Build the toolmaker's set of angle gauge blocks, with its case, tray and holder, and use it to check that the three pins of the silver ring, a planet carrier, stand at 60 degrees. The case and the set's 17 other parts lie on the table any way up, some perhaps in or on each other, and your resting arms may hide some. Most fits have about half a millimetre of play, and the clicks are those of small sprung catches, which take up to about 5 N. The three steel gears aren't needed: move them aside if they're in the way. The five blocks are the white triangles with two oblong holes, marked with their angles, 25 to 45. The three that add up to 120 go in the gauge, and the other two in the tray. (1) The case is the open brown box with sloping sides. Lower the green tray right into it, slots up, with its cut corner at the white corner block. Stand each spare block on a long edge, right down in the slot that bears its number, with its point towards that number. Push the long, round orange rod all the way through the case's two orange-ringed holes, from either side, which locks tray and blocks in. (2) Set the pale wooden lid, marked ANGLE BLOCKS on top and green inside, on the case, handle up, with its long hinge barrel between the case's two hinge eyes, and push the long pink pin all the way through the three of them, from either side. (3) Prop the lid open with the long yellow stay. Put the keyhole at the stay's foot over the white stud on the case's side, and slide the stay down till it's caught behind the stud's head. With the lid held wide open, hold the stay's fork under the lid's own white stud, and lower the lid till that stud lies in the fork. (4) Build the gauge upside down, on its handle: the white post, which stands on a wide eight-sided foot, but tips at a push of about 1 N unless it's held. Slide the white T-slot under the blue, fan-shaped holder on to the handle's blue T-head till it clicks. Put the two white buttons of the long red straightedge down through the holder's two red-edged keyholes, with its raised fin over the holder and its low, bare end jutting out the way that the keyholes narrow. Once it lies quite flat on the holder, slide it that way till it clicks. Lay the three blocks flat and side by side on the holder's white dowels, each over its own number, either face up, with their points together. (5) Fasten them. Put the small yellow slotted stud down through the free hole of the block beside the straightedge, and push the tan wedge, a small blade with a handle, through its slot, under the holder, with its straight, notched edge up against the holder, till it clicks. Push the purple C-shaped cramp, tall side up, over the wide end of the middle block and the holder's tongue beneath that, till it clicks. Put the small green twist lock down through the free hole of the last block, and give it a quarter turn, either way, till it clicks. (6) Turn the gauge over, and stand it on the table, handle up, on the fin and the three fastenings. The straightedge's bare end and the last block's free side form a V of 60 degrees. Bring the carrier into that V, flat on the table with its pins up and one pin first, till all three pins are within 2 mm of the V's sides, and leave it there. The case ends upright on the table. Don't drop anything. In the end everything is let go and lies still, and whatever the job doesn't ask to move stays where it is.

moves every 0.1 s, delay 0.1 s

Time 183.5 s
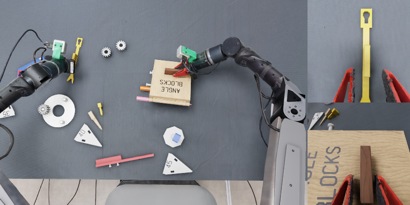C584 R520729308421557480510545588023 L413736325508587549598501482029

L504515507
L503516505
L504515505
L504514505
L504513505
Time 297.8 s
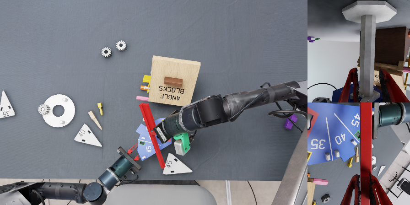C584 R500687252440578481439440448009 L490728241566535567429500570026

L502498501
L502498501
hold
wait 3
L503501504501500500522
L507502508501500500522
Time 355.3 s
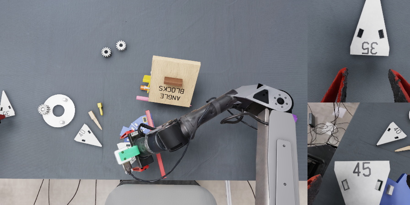C584 R479702234441577476463501593098 L344735265496599516597501523048

L502501502
L502501501
L502501501
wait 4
R508489499
R521468498500499501500
R525462500
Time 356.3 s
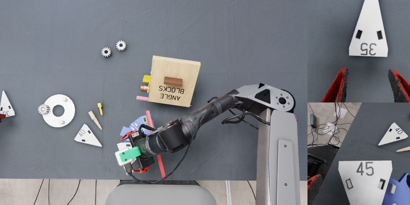C584 R482697231441576473462503592098 L345735265496599516597500522048

R516477507503501500500
R506492507
R501499502
hold
hold
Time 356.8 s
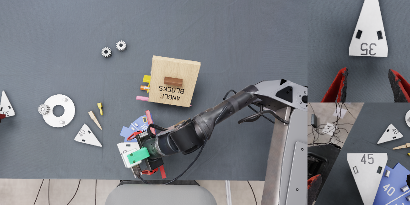C584 R486691233440577476463500593098 L345735265496599516597500522048

R501500498498500500500
R503502495496501500500
R506504492492502499500
R510507486487502497500
R513508483483503496500
R515508480480504496500
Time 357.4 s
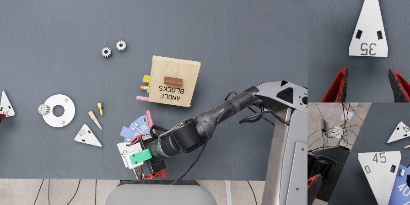C584 R489692227442574464465517592098 L345735265496599516597500522048

R517507477477505496500
R518505475473506496500
R518503474470507496500
R518500474468509495500
R517497475465510495500
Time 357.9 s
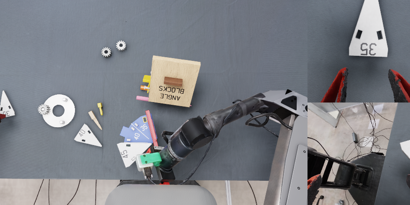C584 R497692214443554439476560576098 L345735265496599516597500522048

R516493478463511495500
R515491481462512494500
R513490487461513493500
R512490492460514493500
R510492499460515492500
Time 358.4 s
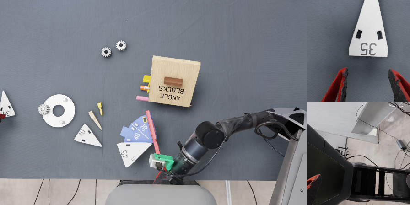C584 R503686204434518427492595531098 L345735265496599516597500522048

R510495504459516491500
R509498509460516491500
R510504514460516490500
R510510517461517489500
R512517518462517488500
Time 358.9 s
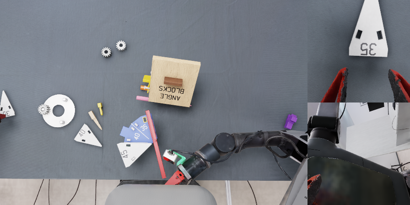C584 R507681208416480450505590456098 L345735265496599516597500522048

R514522517463515487500
R515527515464514487500
R516531513466514487500
R517534510468513486500
R518536507471511487500
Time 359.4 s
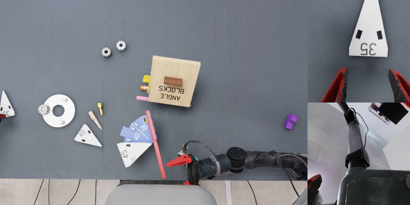C584 R513692216404478485503546412098 L345735265496599516597500522048

R518534503474510488500
R518533501476509488500
R518530498479507490500
R516526496482506492500
R513523496486505493500
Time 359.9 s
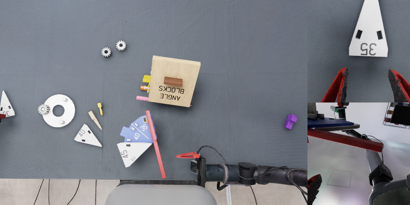C584 R520705217400492505495508400098 L345735265496599516597500522048

R510518496490503494500
R507513498494502496500
R504507499497501498500
R503505500
R502503500
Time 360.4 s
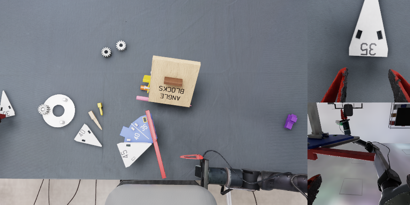C584 R523709216400497508492499400098 L345735265496599516597500522048

R502503500
R501503500
R501503500
R501502501
hold
R499502500500500499500
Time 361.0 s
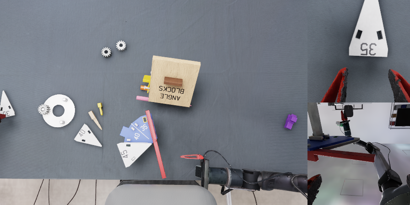C584 R523709216400497508492499400098 L345735265496599516597500522048

R494507498500499497500
R488512496499497495500
R481515494498496493500
R476518496499497491500
R472520500499498491500
